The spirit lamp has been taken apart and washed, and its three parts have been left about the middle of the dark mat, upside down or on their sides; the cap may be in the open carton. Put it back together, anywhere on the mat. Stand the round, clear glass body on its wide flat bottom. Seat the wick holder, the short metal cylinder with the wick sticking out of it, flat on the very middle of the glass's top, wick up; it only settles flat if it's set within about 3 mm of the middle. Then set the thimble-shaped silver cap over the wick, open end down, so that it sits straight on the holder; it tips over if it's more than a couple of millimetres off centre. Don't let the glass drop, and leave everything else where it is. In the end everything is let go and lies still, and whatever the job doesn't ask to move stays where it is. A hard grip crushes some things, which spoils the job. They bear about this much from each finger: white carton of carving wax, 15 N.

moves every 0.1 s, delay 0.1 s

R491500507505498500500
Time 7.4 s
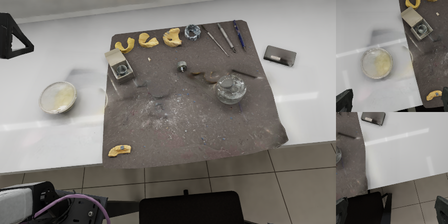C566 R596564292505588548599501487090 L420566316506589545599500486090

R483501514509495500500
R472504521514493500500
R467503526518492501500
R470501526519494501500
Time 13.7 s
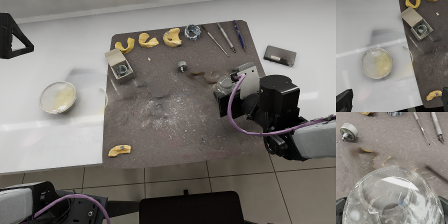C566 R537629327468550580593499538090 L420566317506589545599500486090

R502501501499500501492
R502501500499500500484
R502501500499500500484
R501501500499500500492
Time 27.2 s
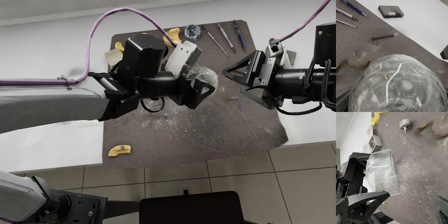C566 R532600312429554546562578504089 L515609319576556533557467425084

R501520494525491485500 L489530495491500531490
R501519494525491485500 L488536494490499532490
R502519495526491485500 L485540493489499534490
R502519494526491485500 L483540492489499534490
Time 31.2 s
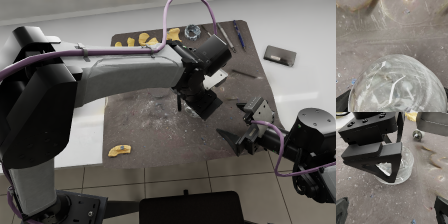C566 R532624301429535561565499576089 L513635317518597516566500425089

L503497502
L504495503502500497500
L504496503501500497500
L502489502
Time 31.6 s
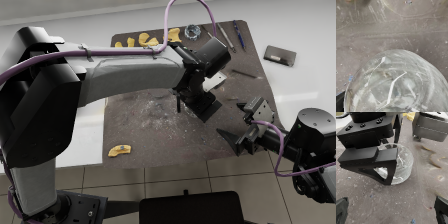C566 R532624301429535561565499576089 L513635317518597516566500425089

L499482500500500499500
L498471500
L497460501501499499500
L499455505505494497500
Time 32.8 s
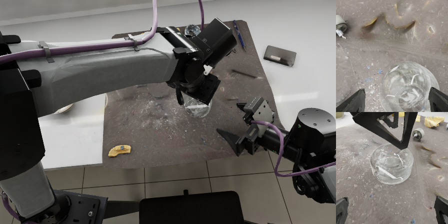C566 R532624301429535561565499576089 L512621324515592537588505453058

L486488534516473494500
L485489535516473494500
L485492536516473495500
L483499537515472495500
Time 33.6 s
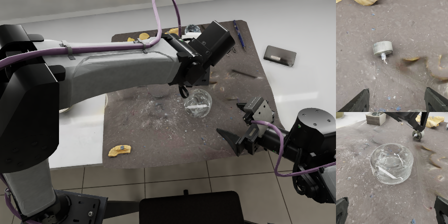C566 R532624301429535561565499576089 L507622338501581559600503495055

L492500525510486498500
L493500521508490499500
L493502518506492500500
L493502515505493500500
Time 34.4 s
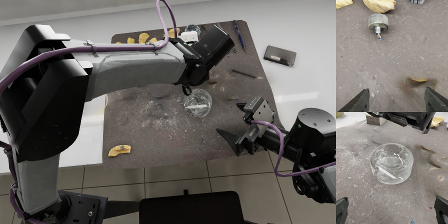C566 R532624301429535561565499576089 L506626344495577564600499508055

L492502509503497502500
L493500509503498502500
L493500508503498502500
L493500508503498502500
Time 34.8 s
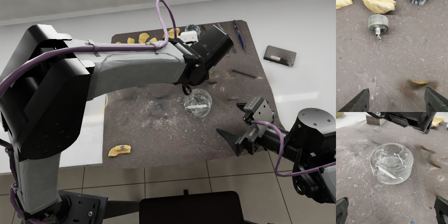C566 R532624301429535561565499576089 L506626345495577564600499509055

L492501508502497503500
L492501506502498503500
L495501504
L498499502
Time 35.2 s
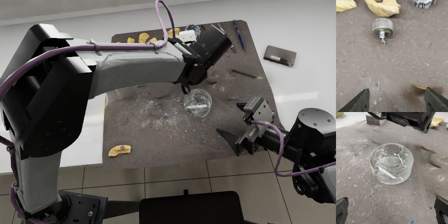C566 R532624301429535561565499576089 L504627347492576565599500511055

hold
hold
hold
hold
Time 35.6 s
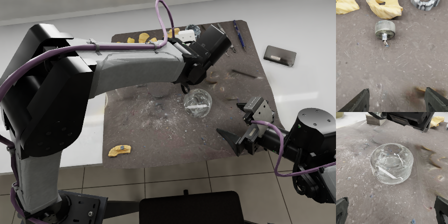C566 R532624301429535561565499576089 L504627347492575566599501511055

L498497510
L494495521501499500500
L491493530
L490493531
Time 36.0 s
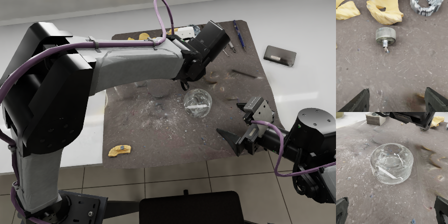C566 R532624301429535561565499576089 L503626351491574566599501512055

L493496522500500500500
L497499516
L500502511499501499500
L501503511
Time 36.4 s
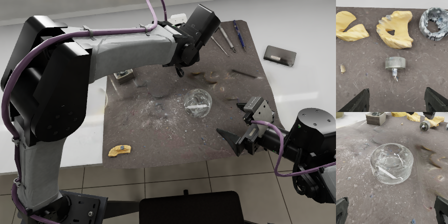C566 R532624301429535561565499576089 L499623360489572568599502515055

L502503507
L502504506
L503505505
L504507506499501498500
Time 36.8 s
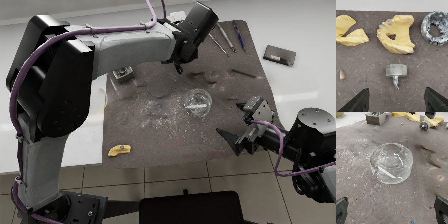C566 R532624301429535561565499576089 L498624363488572568599502515055

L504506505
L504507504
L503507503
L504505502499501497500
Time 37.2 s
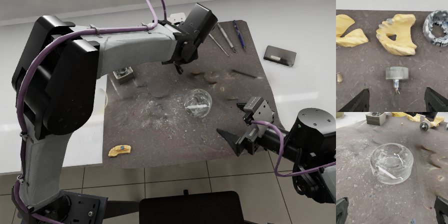C566 R532624301429535561565499576089 L498626364488572568599502515055

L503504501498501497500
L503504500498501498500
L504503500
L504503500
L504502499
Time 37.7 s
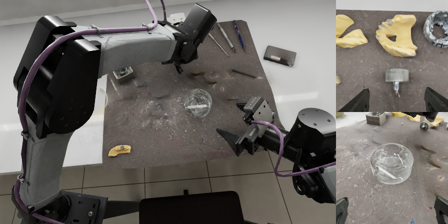C566 R532624301429535561565499576089 L498627364488572568599502516055

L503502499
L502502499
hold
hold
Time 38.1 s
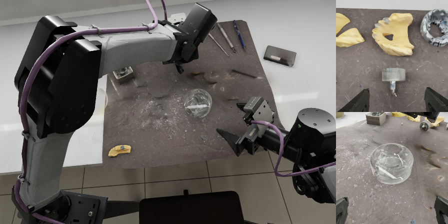C566 R532624301429535561565499576089 L499627364490573567599501515055

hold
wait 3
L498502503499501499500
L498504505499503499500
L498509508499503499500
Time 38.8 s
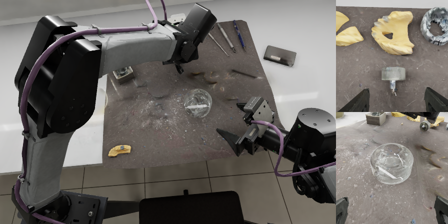C566 R532624301429535561565499576089 L499627364490574566599500514055

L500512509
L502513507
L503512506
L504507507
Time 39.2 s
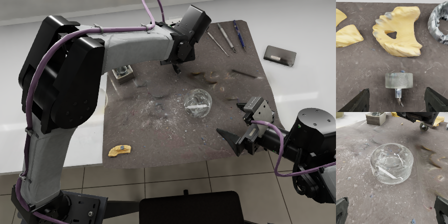C566 R532624301429535561565499576089 L497633366490576565599501513055

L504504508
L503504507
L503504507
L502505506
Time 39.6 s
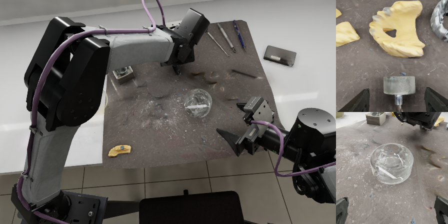C566 R532624301429535561565499576089 L497635368491576565599501513055

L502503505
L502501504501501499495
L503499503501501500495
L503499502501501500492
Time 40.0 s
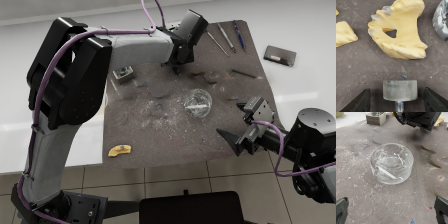C566 R532624301429535561565499576089 L497636368491575565599500513052

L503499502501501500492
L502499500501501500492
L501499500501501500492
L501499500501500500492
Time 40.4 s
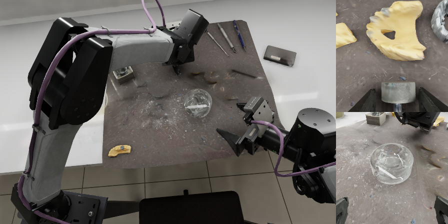C566 R532624301429535561565499576089 L497636369491575565599500513041

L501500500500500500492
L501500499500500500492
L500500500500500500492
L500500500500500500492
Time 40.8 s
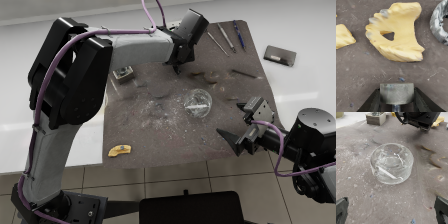C566 R532624301429535561565499576089 L498636369492575566599500512031

L500500500500500500495
L500500499500500500495
L500500500500500500506
hold
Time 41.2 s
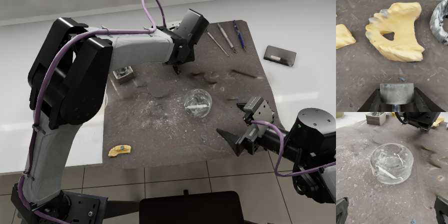C566 R532624301429535561565499576089 L498636369492575566599500512031

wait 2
L499495497499500500500
L498489495498500501500
L497487490491497498500
L496484484485495496500
L498480481480492492500
L498480478478490490500
L498483473475489489500
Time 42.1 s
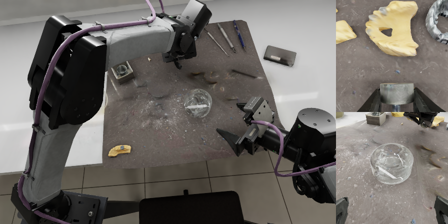C566 R532624301429535561565499576089 L499630367494582557599497515031

L497489468473489489500
L498495462471489490500
L499497458470488490500
L501496456470488490500
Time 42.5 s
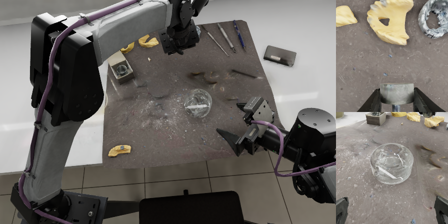C566 R532624301429535561565499576089 L501622363501591540596487525031

L502493456471488489500
L502492455471488489500
L503491456471488489500
L504491457471488489500
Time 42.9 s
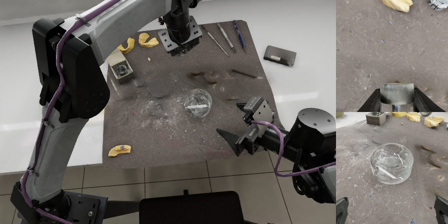C566 R532624301429535561565499576089 L504618354511597520591482537031

L506491457471489489500
L506492456471489489500
L507491456472489488500
L508491458472489487500
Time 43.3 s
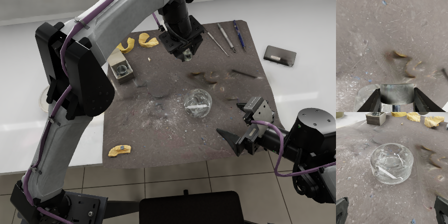C566 R532624301429535561565499576089 L508615344524597498585480550031

L509488459473489487500
L511480463475488485500
L512474464476488484500
L514470467477488482500
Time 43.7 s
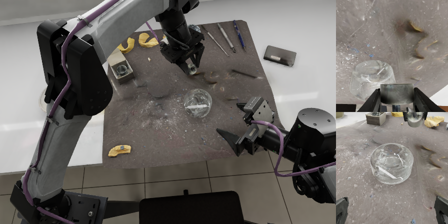C566 R532624301429535561565499576089 L511618334534591477578487561031

L515469470479489481500
L516473471479489481500
L516476472479490481500
L514482473479490483500
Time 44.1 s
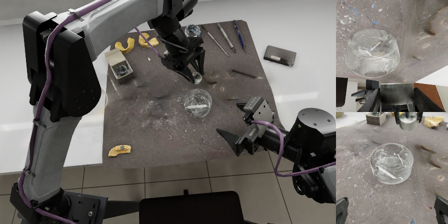C566 R532624301429535561565499576089 L513616327547581465571489570031

L511485476481491485500
L508484481484493488500
L505484487489494491500
L502484491492496494500
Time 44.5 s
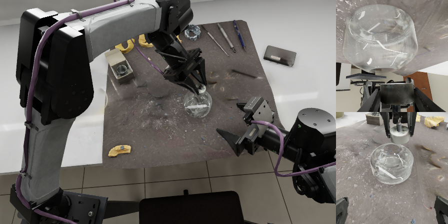C566 R532624301429535561565499576089 L516619320557570456565494575031

L499486491493497496500
L498487492494497497500
L497487492494497498500
L496487491494497499500
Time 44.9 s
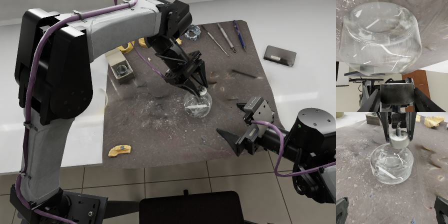C566 R532624301429535561565499576089 L516620319559567455564495576031

L496486492494498499500
L495489491494498500500
L495489491494498500500
L495489491494498500500
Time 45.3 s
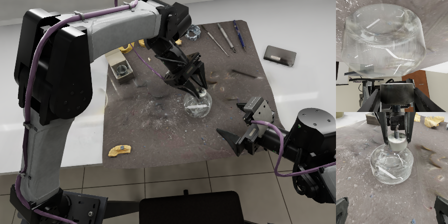C566 R532624301429535561565499576089 L516621319559566454564496577031

L495488492495498501500
L495489493495498501500
L495489494495498501500
L495489494496498501500
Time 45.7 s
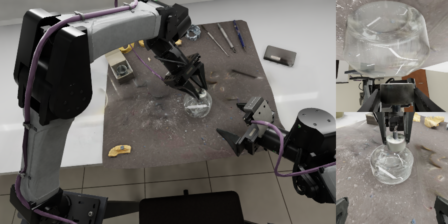C566 R532624301429535561565499576089 L516621318559565453564497577031

L497489495497499500500
L499490496
L501494498
L501498499
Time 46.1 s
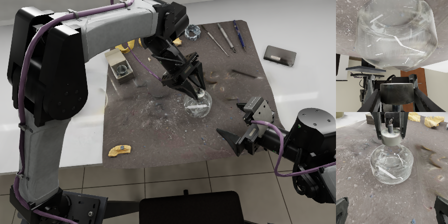C566 R532624301429535561565499576089 L514618317559565452563500578031

hold
hold
hold
hold
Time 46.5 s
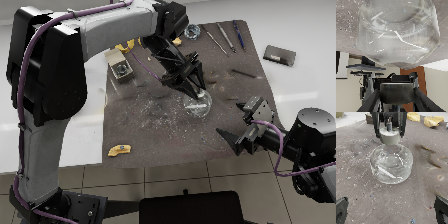C566 R532624301429535561565499576089 L514618316560564452563500578031

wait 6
L501503502
L501506502
L501509502
L501512502
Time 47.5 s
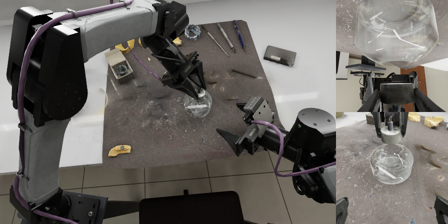C566 R532624301429535561565499576089 L515618317560564452563499578031

L500514501
L500516501
L499517499
L498518498
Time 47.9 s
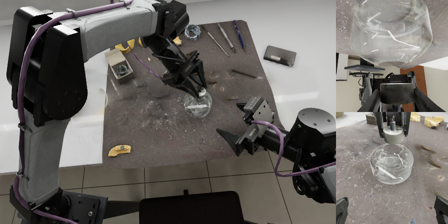C566 R532624301429535561565499576089 L515618318561564454563497578031

L498518497497500502500
L498517497497500502500
L498516497497500502500
L498516497497500502500
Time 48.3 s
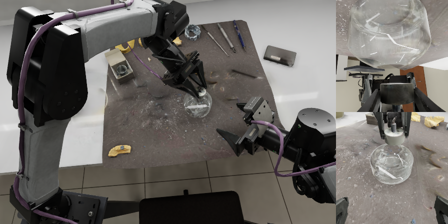C566 R532624301429535561565499576089 L515618318561564454563496578031

L498515497497500502500
L498513497497500502500
L498508498
L498505499
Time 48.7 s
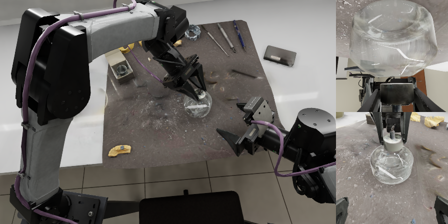C566 R532624301429535561565499576089 L515621317561563452563499578031

L498505500
L498505500
L498505500
L498505500
L498505500
L498504500
L498504500
L498504500
L498504500
L498503500
L498503500
L498503500
L499503500
L499503500
L499503500
L499503500
L499503500
L499503500
L497504500
L496505500
L496506500
L496507500
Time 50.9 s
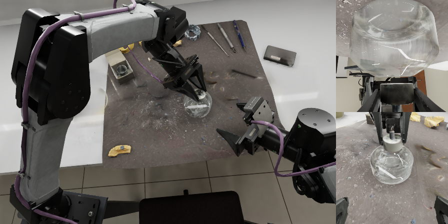C566 R532624301429535561565499576089 L515621317561562451563499578031

L497507500
L497507500
L497507500
L497507500501500503500
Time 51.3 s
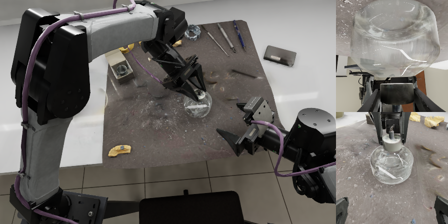C566 R532624301429535561565499576089 L515621317562561451562499578031

L497507500502500503500
L497507500502500503500
L497507500502500503500
L496507501502500503500
L496507501502500504500
L496507501502500504500
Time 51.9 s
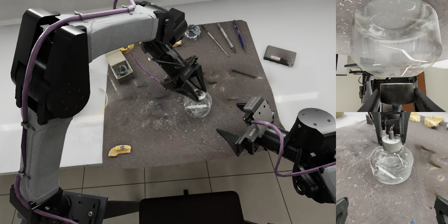C566 R532624301429535561565499576089 L515621317563560451562499578031

L496507501502500504500
L496507501502500504500
L496507501503500504500
L496506501502500504500
L495505501502500504500
L495502502502500504500
L494500502502500504500
L494502503503500504500
L495503504503500503500
L495505504503500503500
L495506504503500503500
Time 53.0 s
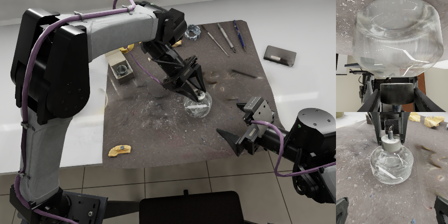C566 R532624301429535561565499576089 L514622317561562451562500578031

L498505502503501502500
L500503501
L500503501
L500503501
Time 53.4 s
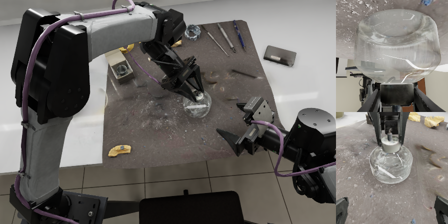C566 R532624301429535561565499576089 L514622317561562451562500578031

L500503501
L500503501
L500503501
L500503501
L500503501
L499503501
L500503501
L500503501
L500503501
L499503501
L499503501
L500503501501500501536
L500503501501500501536
L502497500500500499520
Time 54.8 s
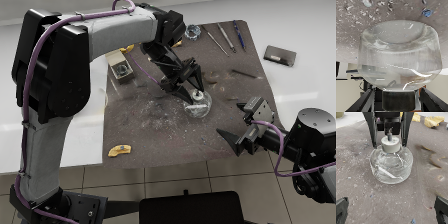C566 R532624301429535561565499576089 L513624317559564452563501578056

L503493500
L503492499
L503491498
L500484498
L498477498
L496468500499501499500
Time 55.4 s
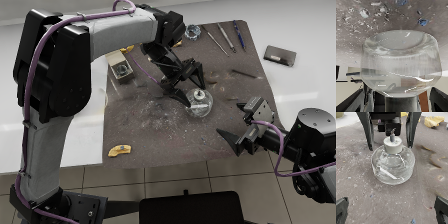C566 R532624301429535561565499576089 L512625318559566452563500578066

L495458501502502498500
L496458505509507495500
L494464507516511493500
L492466508521514491495
